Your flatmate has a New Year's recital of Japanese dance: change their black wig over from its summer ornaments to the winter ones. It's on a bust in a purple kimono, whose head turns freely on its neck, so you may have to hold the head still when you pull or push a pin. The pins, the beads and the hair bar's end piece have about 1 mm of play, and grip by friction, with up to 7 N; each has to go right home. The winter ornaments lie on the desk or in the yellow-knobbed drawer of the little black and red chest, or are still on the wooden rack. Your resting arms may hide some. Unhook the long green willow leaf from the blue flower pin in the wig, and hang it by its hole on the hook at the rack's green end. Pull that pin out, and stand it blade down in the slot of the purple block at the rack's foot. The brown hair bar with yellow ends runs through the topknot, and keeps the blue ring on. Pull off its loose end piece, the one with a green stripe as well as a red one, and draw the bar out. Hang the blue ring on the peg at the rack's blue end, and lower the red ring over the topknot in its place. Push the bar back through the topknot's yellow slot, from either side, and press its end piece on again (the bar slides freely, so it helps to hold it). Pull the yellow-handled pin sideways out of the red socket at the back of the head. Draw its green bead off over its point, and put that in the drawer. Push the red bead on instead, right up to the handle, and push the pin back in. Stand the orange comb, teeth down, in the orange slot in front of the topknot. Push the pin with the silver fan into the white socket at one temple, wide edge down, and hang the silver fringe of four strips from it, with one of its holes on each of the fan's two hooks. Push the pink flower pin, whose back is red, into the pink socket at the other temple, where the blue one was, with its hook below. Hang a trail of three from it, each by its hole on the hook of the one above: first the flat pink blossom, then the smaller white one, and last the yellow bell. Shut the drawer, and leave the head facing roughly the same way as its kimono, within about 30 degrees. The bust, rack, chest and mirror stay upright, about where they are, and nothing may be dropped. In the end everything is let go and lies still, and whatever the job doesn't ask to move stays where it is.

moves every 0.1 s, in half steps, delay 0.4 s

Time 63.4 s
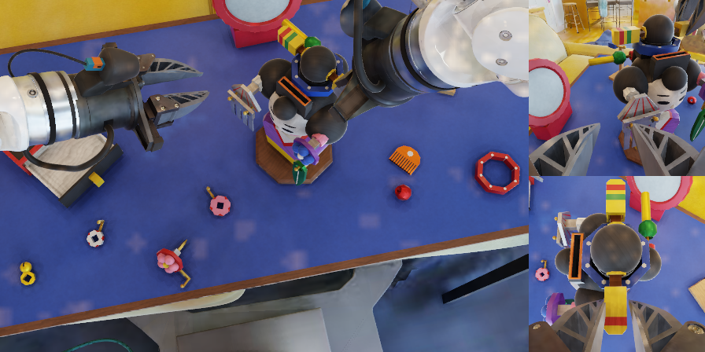C570 R525650332471591530571499570016e611554278 L479659339581542541545501411027e393595242

R503502517498468502490
R501500516498468502490
R501500516498468502490
R499500516500466500490e482484511
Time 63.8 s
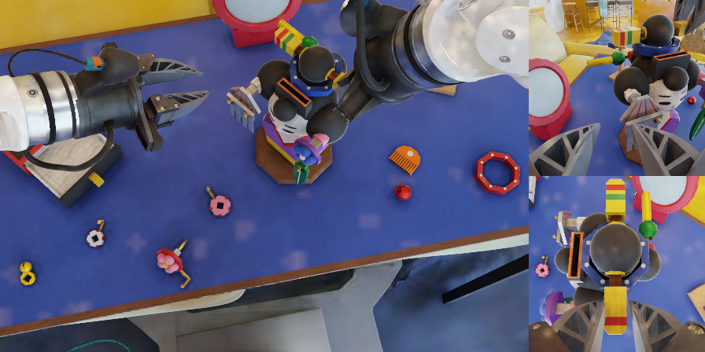C570 R525650333469591527564499576016e612556278 L479659339581542541545501411027e393595242

R497502518500466500490e473476516
R501502518500468500490
R501502518498468500490
R497502516498466500490
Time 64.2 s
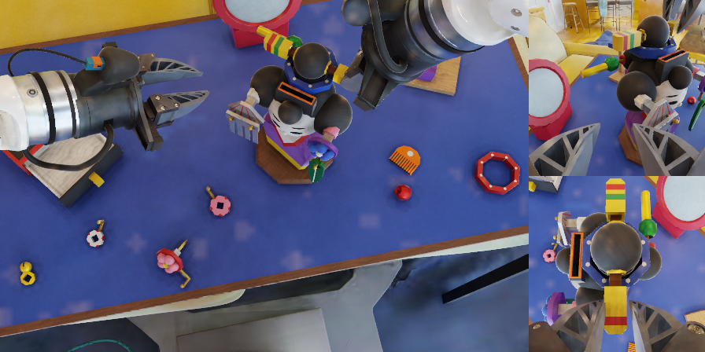C570 R525650336463591518543500590016e612558279 L479659339581542541545501410027e393595242

R495502515500466500490
R497502516500468500490
R495502515498468498490
R493502515498466498490
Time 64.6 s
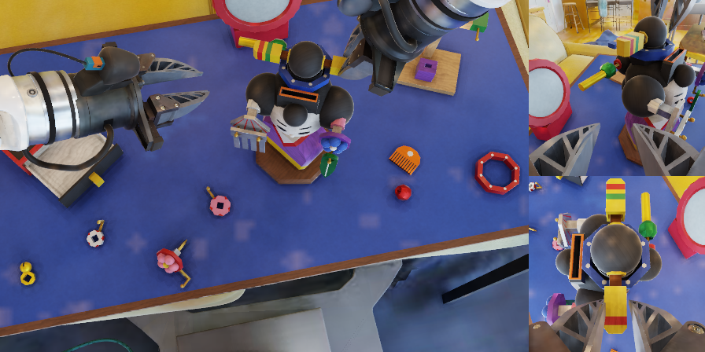C570 R524650340459591508518500598016e606554284 L479659339581542541545501410027e393595242

R492502513498466500490e470514532
R492504513498466500490e472518532
R493504507500482500490
R495502505500484500490
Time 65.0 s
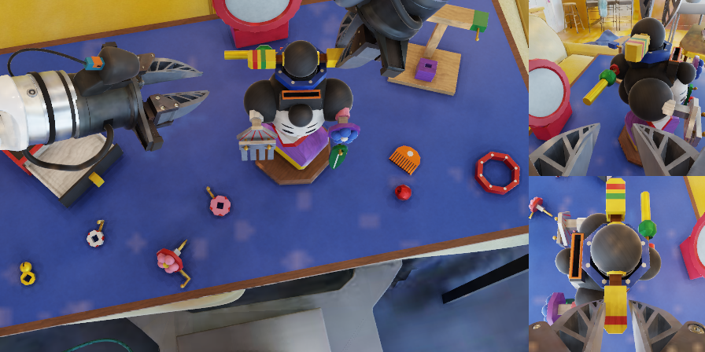C570 R523650343459591498493499600016e600553289 L479659339581542541545501411027e393595242

R493500507500476500490
R491502507498478500490
R491502505498478500490
R493502505500476500490
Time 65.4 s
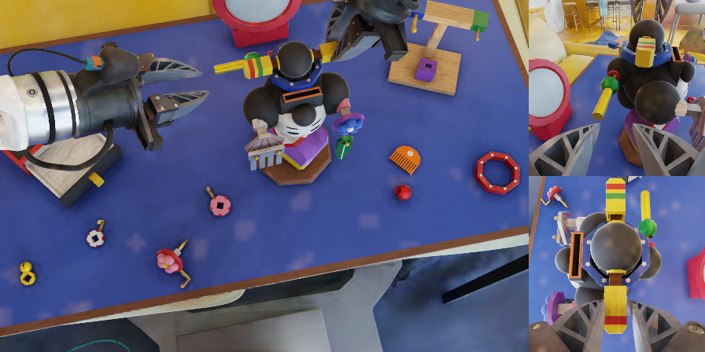C570 R521650346460591490473499596016e594555295 L479659339581542541545501411027e393595242

R493502505500478500490
R498502502498490498490
hold
hold
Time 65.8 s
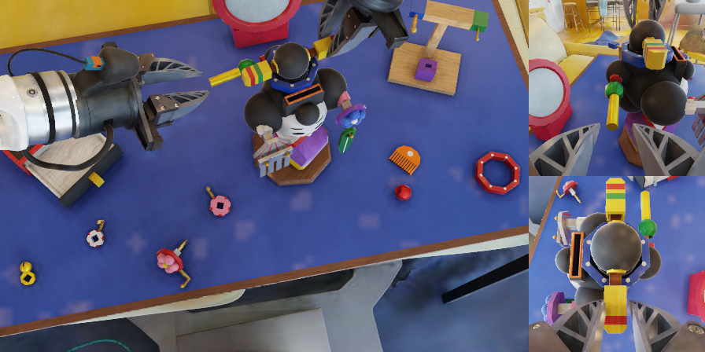C570 R519650347462591483457499590016e588556298 L479659339581542541545501411027e393595242

hold
hold
hold
hold
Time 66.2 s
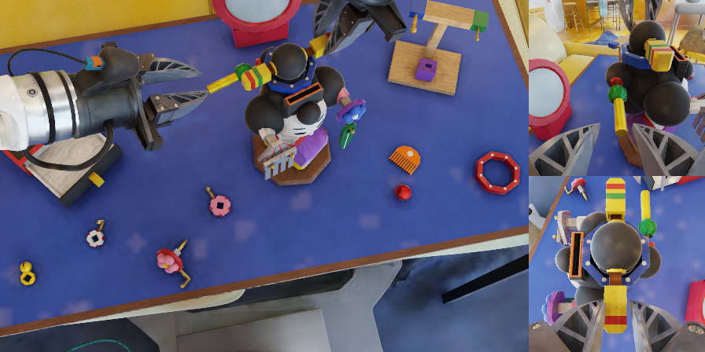C570 R518650348464591480451499587016e585557300 L479659339581542541545501411027e393595241

R500502498500500500517 L497498495498496500500
R500502498500500500517 L494496489498490500500
R500500498500500500513 L497498491498494500500
R502498502 L503502494
R503488505
R507478507
R509464508499502504500
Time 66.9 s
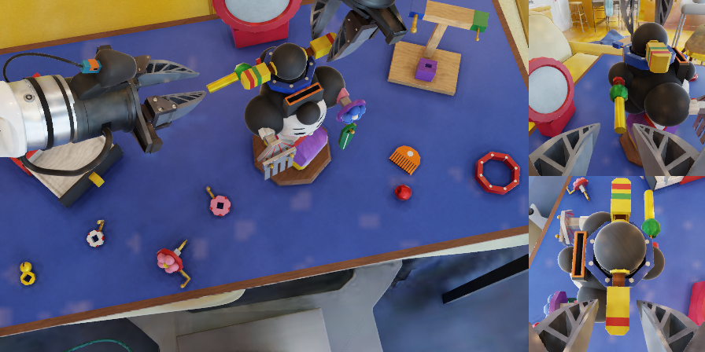C570 R519650347464591480451500587031e585557300 L478658338580542544548500412027e392595239

R509456506499504508500
R501466496495510517507
R490476484492514525507
R487490480490516527509
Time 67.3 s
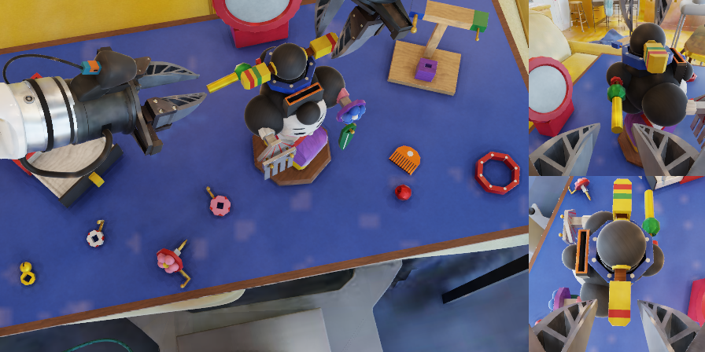C570 R520648348464591479451501587032e587557299 L479658338580542543548499412027e392595239

R481494481489516529506
R480502485490514525508
R481504491490512521506
R483504495493510517500
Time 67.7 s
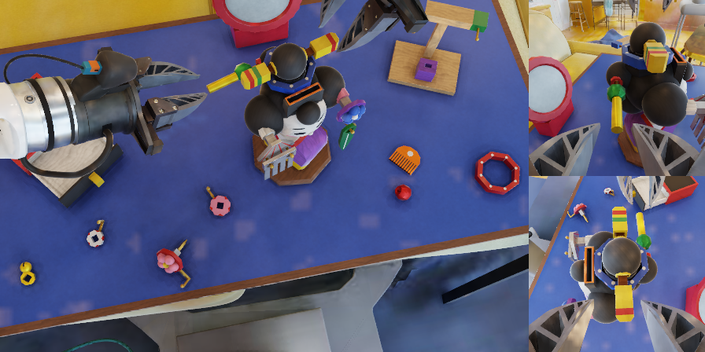C570 R520642346451584478458499591039e593558296 L479658338580542543548499412027e392595239

R486504498496510513506
R484504499496510513506
R484504499494508513500
R486506498494508513500
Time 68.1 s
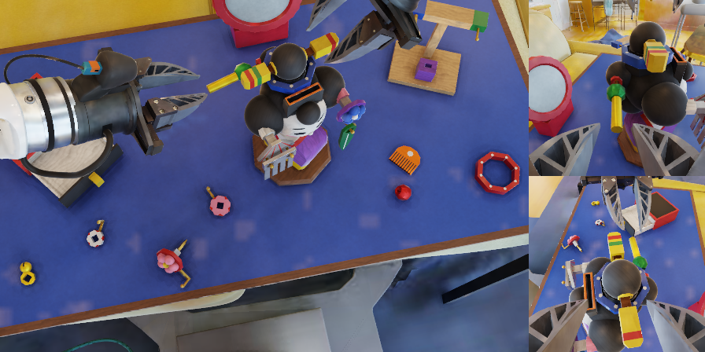C570 R517642344435573479468499595048e600563294 L479658338580542543548499412027e392595239

R491502503497506508500
R496500499
R496498501
R496498501
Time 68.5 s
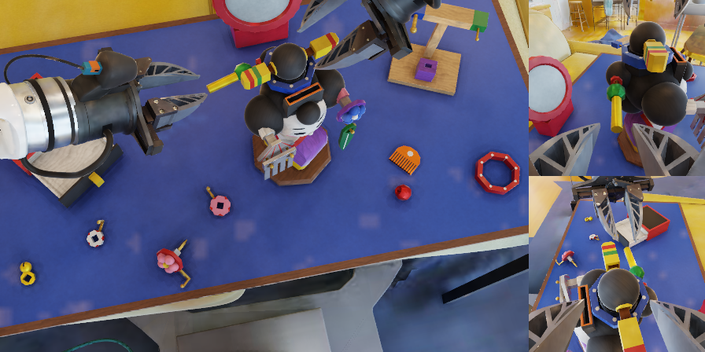C570 R514644343427566480474501597053e603566294 L479658338580542543548499412027e392595239

R496498501
R498498502
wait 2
R486508498
R477516494502500500500
R479516490
R485514493
R487512496
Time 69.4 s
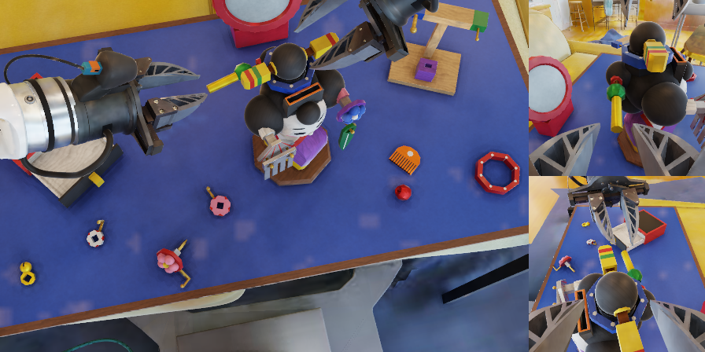C570 R513644343426564481476501597053e603567294 L479658338580542543548499412027e392595239

R489510494
R493506495
R492508497
R490510496
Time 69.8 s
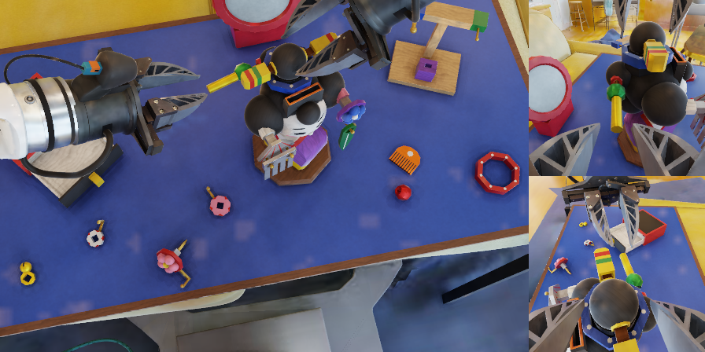C570 R509647343426564482476500597053e602568295 L479658338580542543548499412027e392595239

R488510496
R490506496
R496504497502498500460
R500502498502498500460
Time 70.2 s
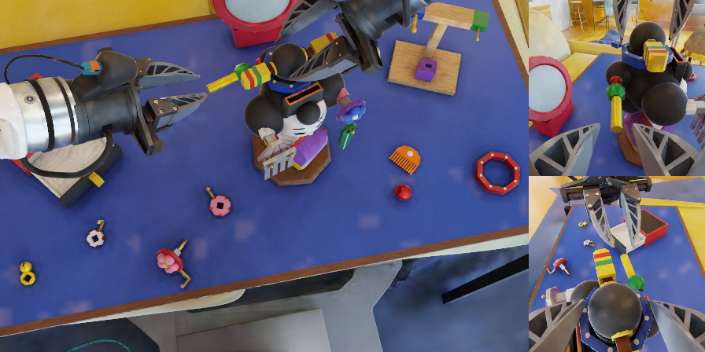C570 R507649342426564482476500597053e601568296 L479658338580542543548499412027e392595239

R500502498500500500460
R500502498500500500460
R500502498500500498460
hold
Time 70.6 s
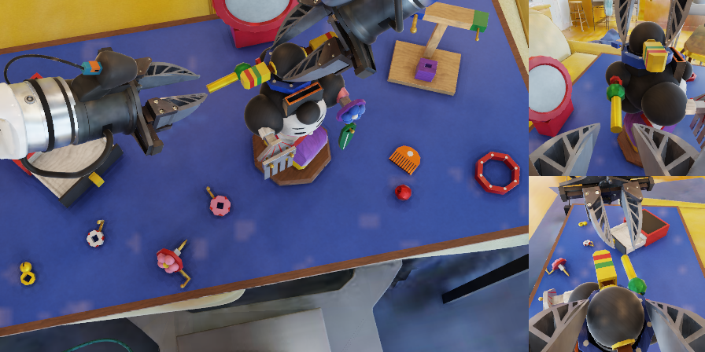C570 R505650342426564482476500597045e600569296 L479658338580542543548499412027e392595239

hold
hold
hold
L511506506
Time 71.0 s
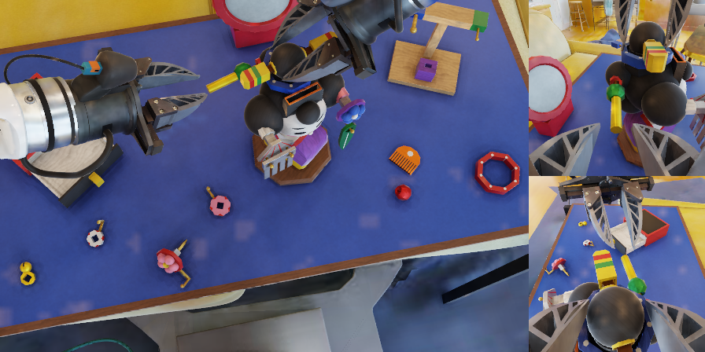C570 R505650342426564482476500597045e600569296 L479658338580542543548499412027e392595239

L520512511
L518512511
L513510510
L513508508
L513506506
L507504505
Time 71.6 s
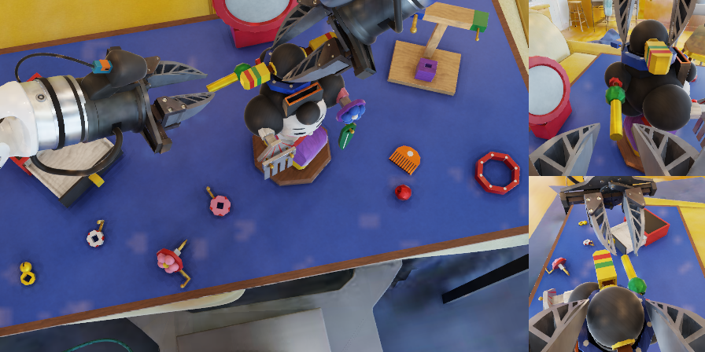C570 R505650341426565482476500597045e600569296 L481660339580542543548499412027e393596241

L505504505502500500492
L507506507502498500492
L511506506
L510504504
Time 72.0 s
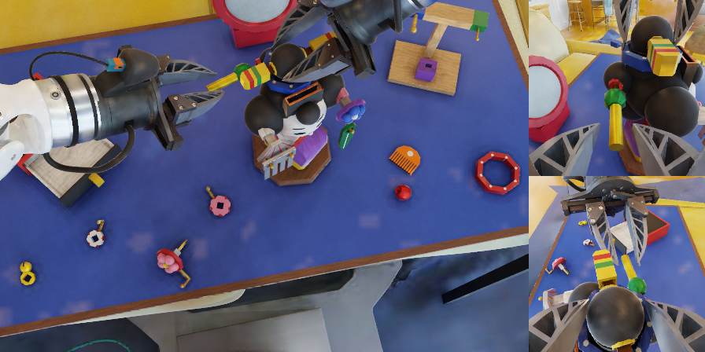C570 R505650341426565482476500597045e600569296 L484661340580542543548499412027e394597244

L506502501500502500481
L500500502500500500481
L498500502500500500490
L500500502500500500490
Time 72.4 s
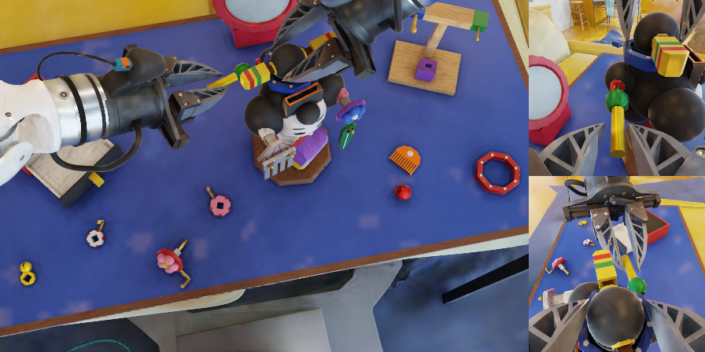C570 R505650341426565482476500597045e600569296 L486662342579542544548500413019e394597245

L500500502500500500490
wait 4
L492500497
L485500491
L479500490
L479500490
L479502490
L480502489
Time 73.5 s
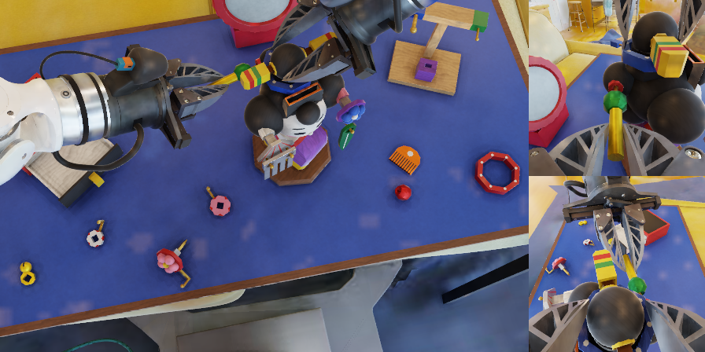C570 R505650341426565482476500597045e600568296 L486662341580542543548499412011e394597246

L482500489
L484500489
L491498492
L493500493
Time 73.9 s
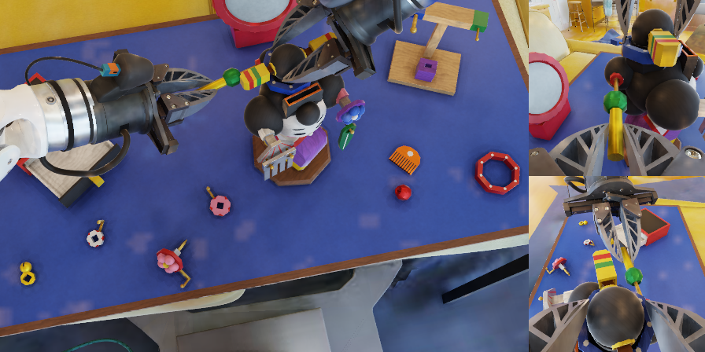C570 R505650341426565482476500597045e600568296 L482662340580542543548500412011e393597243

L491500490
L487500490
L487498490
L489498492
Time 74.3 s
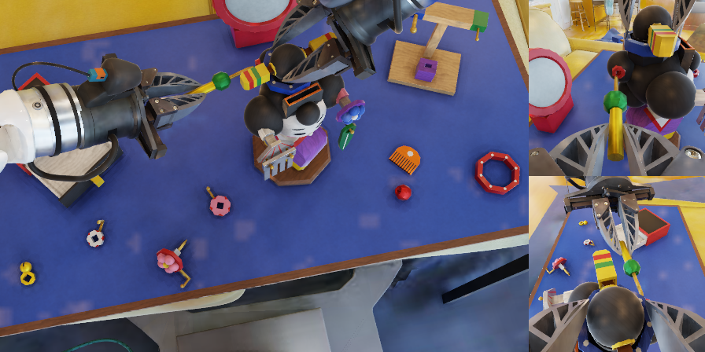C570 R505650341426565482476500597045e600568296 L479662338580542544548500412011e393596241

L495500493
hold
hold
hold
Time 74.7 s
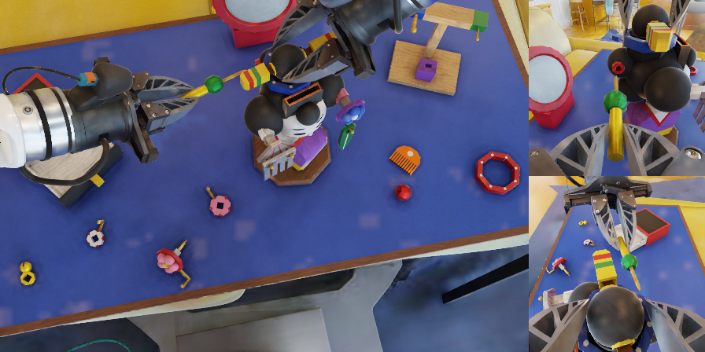C570 R505650341426565482476500597045e600568296 L476662337580542543548500412011e392596239

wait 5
R502500502500500500514 L473498506504510503490
R502500502500500500510 L443496513508522503490
R500500502500500502508 L435496526510518504490
R500496502 L457494505511520506490
R500496502 L475492482511528506490
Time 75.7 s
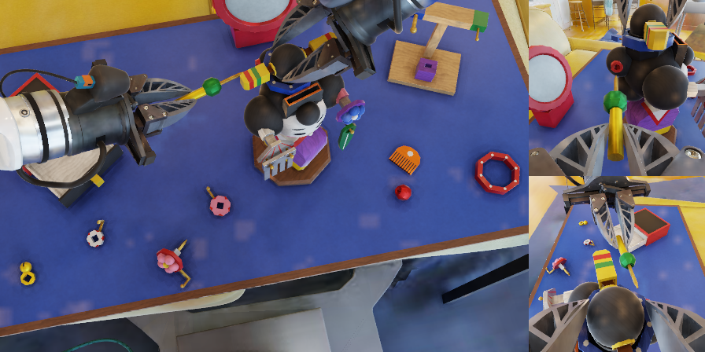C570 R505650341426565482476500597045e600569296 L475663336581542542546500411011e392595239

R508488503 L491488468511532506490
R515482505 L503490460513532506490
R529468507498502500500 L510488453513532504490
R539458507496504497500 L512488451511532506490
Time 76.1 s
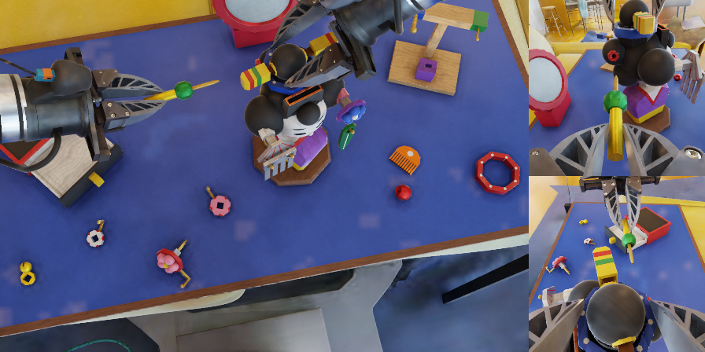C570 R506650341426565481475500597054e600569296 L466662335586542529529507405011e393596243

R541448497493510495491 L511488459509530506490
R537442482489514494491 L512486463510526504490
R528446478489510494495 L509490471510520504490
R496474465485512491495 L510490465510524504490
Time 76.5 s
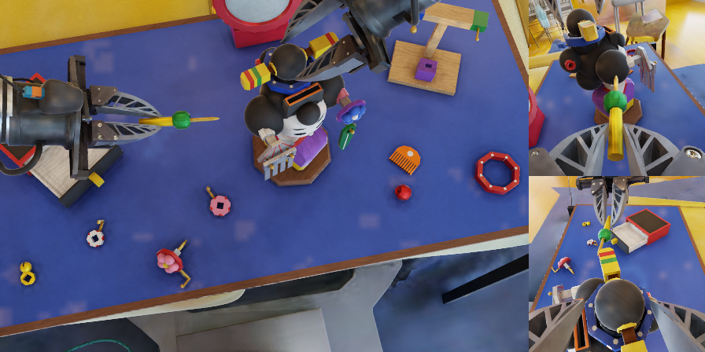C570 R510646342426565481476502597054e603567294 L466661325589544512505516401011e394595245

R466496448480518489495e515500484 L509488455512530504490
R473504457487510494500e511508492 L509490473508520501490
R465508464490506496500 L510492479506516501490e502484511
R456520460487512494500 L509492471508520503490e502480511
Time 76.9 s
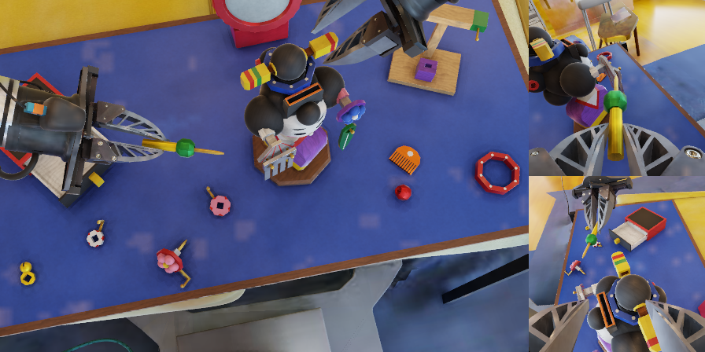C570 R516636338428567482486511598045e608564288 L468659316588547497486522403011e394594246

R449522451485510493500 L510494465507522505490
R451524453485512491495 L507496481504512503490
R449524453485512491495 L505496497
R451522451485510493500e487514518
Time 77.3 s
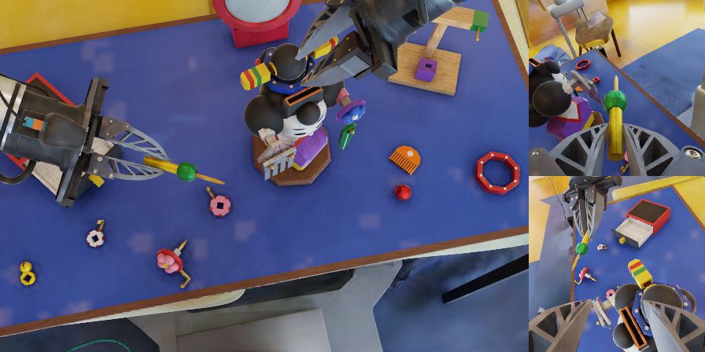C570 R510637330431570482497522597041e609563287 L469657309586549486470527409011e394593247

R451522451485512491500e487516520
R449522453485512493500
R453520454487510494500
R472514471491506494500
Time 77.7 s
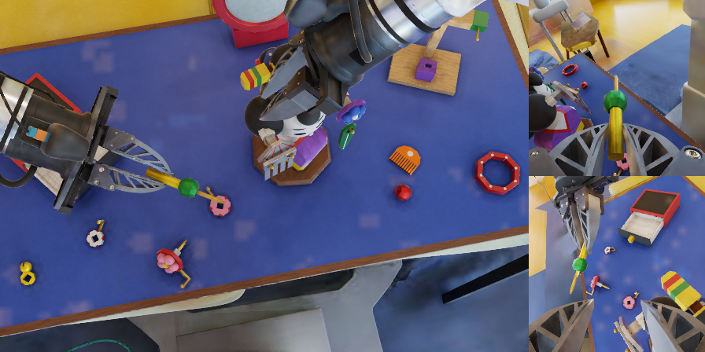C570 R499642321433572481508533594037e606563289 L470657306584551481463528412011e394591247

R476510476492504497495 Le501488506
R475512480492506497495 Le501486506
R478512476492504497500
R483508483494504497500
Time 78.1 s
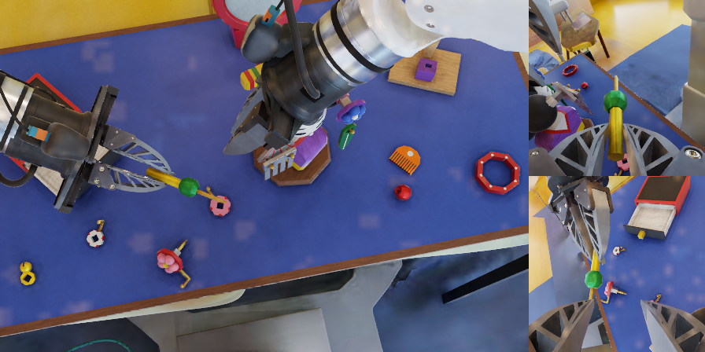C570 R490647313435573479518541589037e602565293 L470657306584551481463529412011e394591247

R484506485496504497500
R486506488
R487504490496502499500e497510508
R489504490e497512508
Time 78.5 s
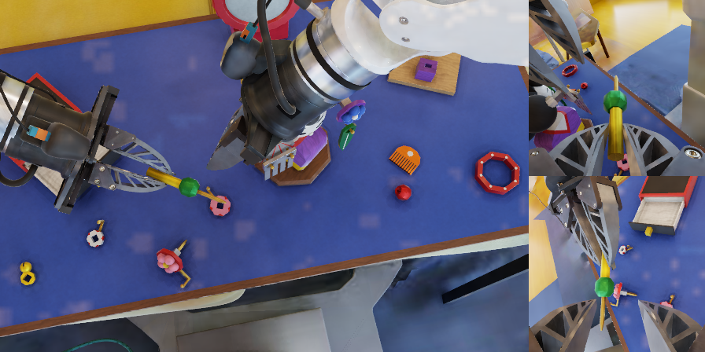C570 R486649309436574478523545586033e599565296 L471657306584551481463529412011e394590248

R487504492496504499500
R489504490
R493502495 Le501490506
R496500497 Le501490506
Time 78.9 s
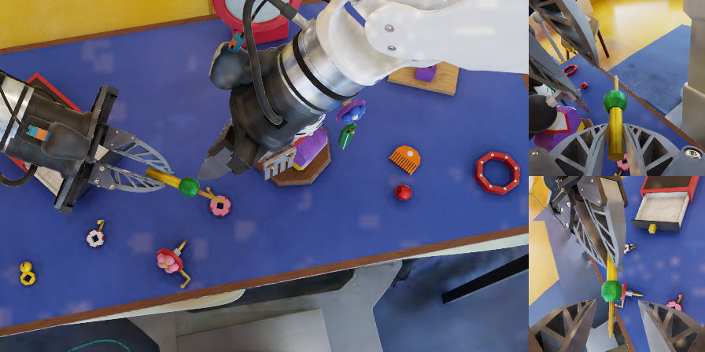C570 R483650306437575478525547585033e597565297 L470657306584551481463529412011e394589248

hold
hold
hold
hold
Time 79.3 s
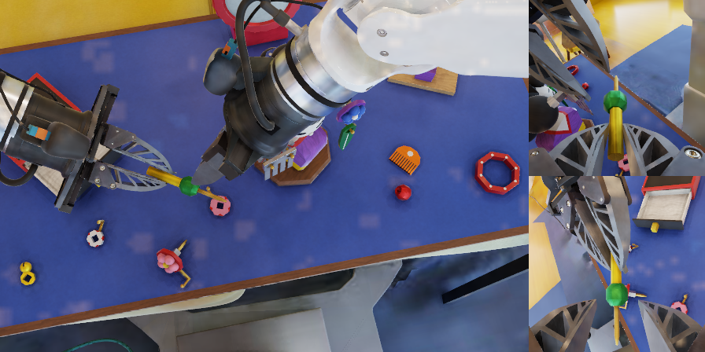C570 R482651305437575478527548584033e597566298 L471657306584551481463529412011e394589248

hold
hold
hold
R492512497498500500500
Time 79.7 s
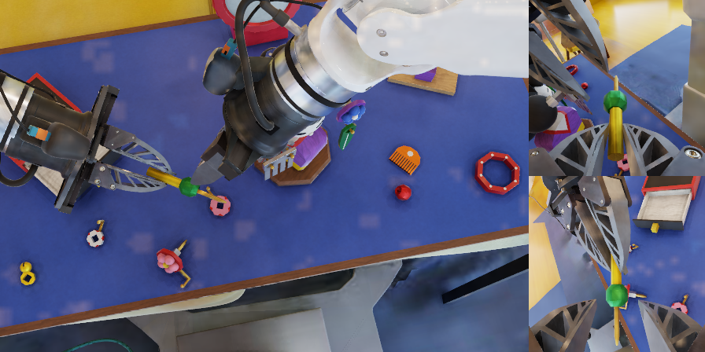C570 R482651305437575478527548584033e596566298 L471657306584551481463529412011e394588248

R487522494
R489520494498498500500
R490516496
R492514499
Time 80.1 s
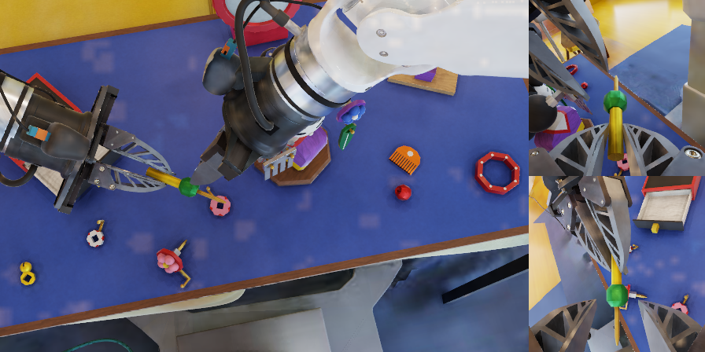C570 R481651305437574477527548584033e596566298 L470657306584551481463529412011e394588248

R492514497
R496510499
R496510497
R494510499
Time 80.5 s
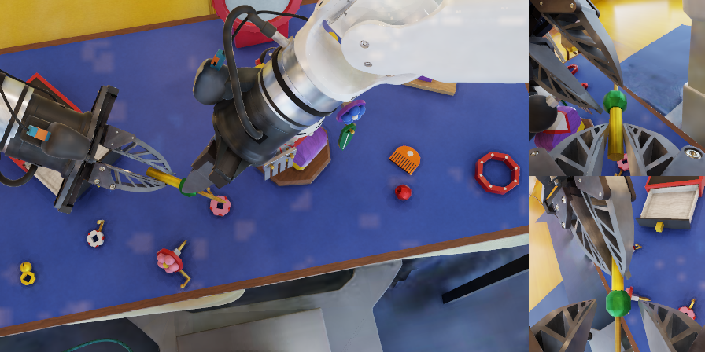C570 R479654304437574476526549583033e593568300 L471657306584551481463529412011e394588248

R492512497
R494510499
R498506500498500500467
R500502502498500500467
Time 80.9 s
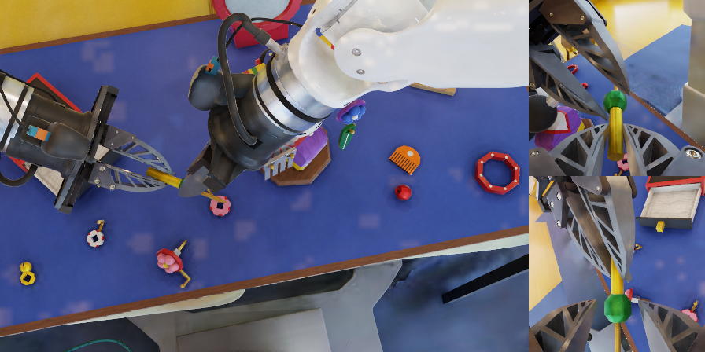C570 R477656303437574476526549583033e592568301 L471657306584551481463529412011e394588248

R500500500500500500479
R500500498500500500479
R500500498500500500479
hold
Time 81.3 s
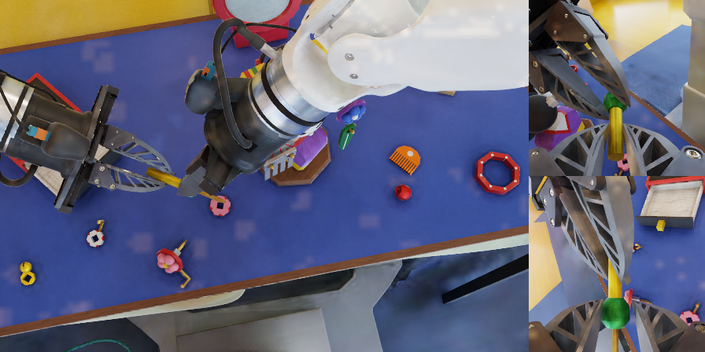C570 R477658303437574476526549583022e591569302 L471657306584551481463529412011e394588248

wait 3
R511500496
R522502491
R526504490
R526504490
R526504490
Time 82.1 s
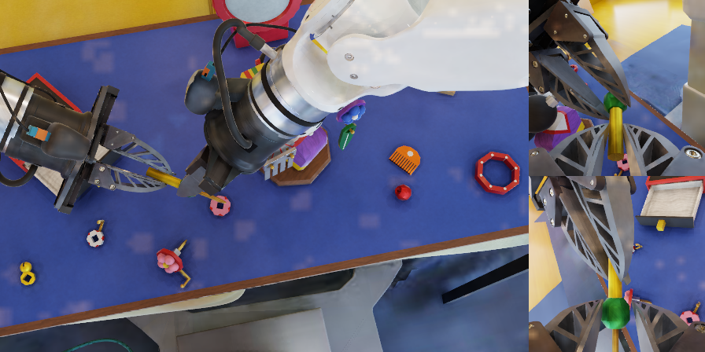C570 R477658303437574476526549583022e591569302 L471657306584551481463529412011e394588248

R526504490
R526504490
R526504490
R528504488
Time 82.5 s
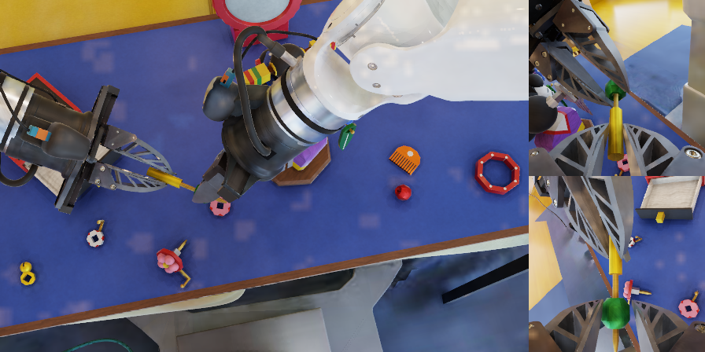C570 R482658301437574476526549583022e596569299 L471657306584551481463529412011e395588248

R528504490
R521504493e525514484
R512502498e516512490
R508502499
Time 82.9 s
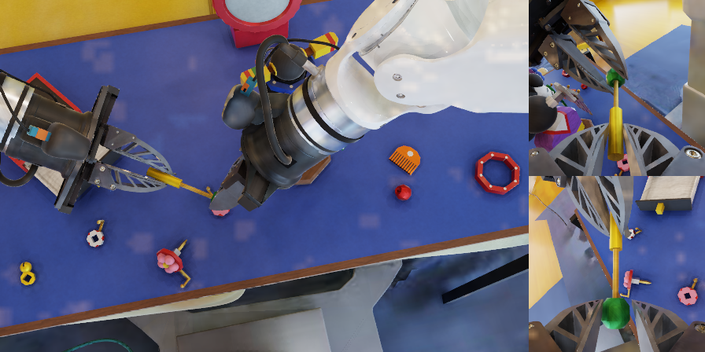C570 R487659299437574476526549583022e601570296 L471657306584551481463529412011e395588248

R512502500
R516504499
R514504498
R514504498
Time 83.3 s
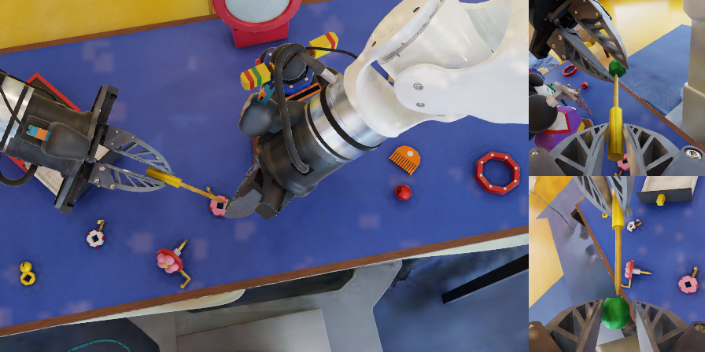C570 R491659297437574475526550583022e605572294 L471657306584551481463529412011e395588248

R510502500
R506502503
R501500504
R501500504
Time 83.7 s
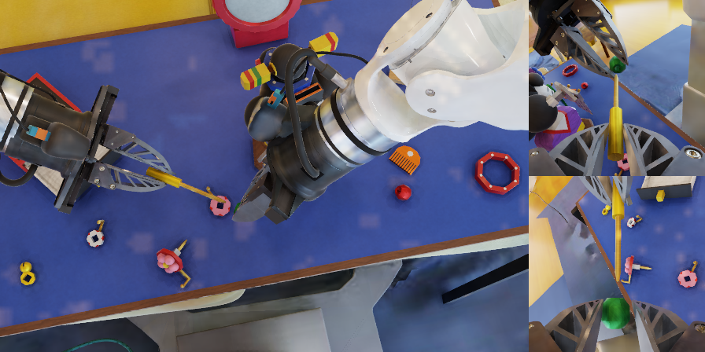C570 R493660296437574476526550583022e607572292 L471657306584551481463529412011e395588248

R501502504
R501502504
R501502504
R501500504
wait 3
R503530494511500494490 L486500477
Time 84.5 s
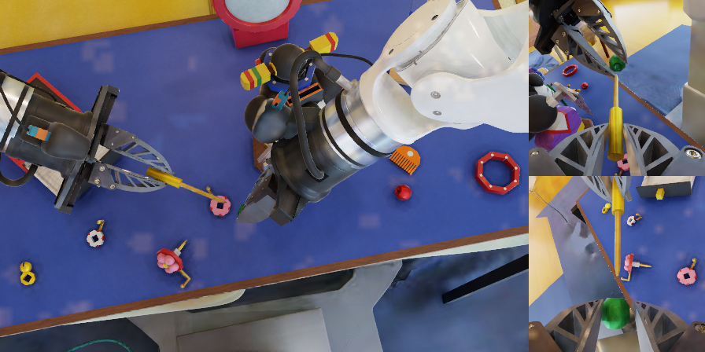C570 R494660296437574476526549583022e608572291 L471657306584551481463529412011e394588248

R507558485520500489490 L469500454
R507558471516498490490 L467502454
R508558477518498489490 L471502453
R507568485520498487490 L466500446
R505556481516498488490e483530519 L471502455
R503556492516500488490e478536523 L487500480
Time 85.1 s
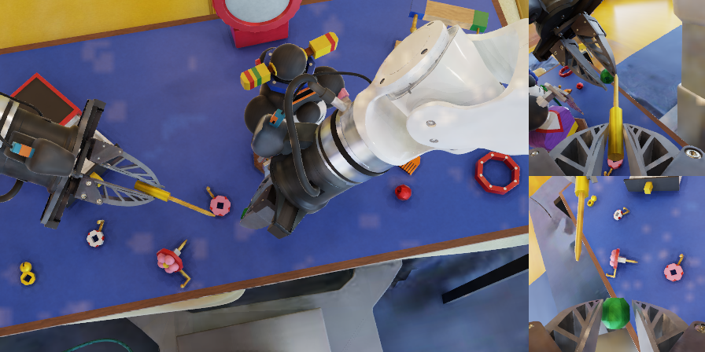C570 R495667296441579484529539587022e607573292 L467657301584551482463529411011e393588242

R497562506520500489490 L497500493
R499556506518498491490
R501554508516498490490
R500554512514500490490
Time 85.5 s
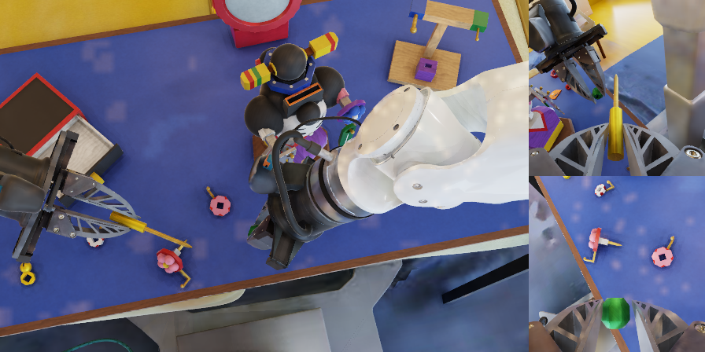C570 R497679295448586497532523592022e603577296 L461657292584551482463529411011e391588234

R501548508511500492490
R501538508509500493490e480532511
R500522500e493524503 Le501490506
R498516498 Le501490506
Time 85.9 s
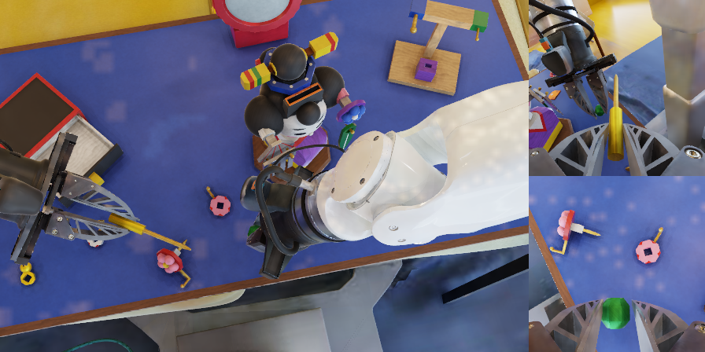C570 R496691298455589509533507594022e596583301 L461657291584551481463529412011e391588233

R498518500
R498522498
R501520496
R501516496500500500490
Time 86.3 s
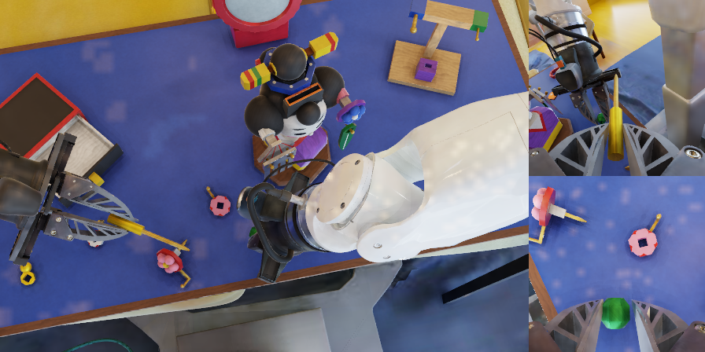C570 R497697299458590514533501594022e592588304 L461657291584551481463529412011e391587233

R501514496
R499514496
R499516496
R499510496
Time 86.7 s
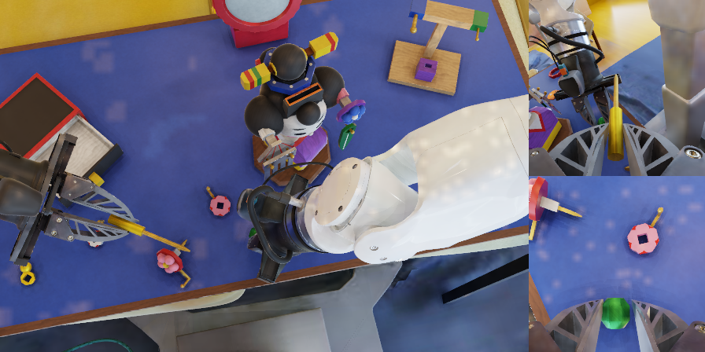C570 R497701300458590514533500594022e591590304 L461657291584551481463529412011e391587233

R501504496
R499502496
R499502496
R499500496
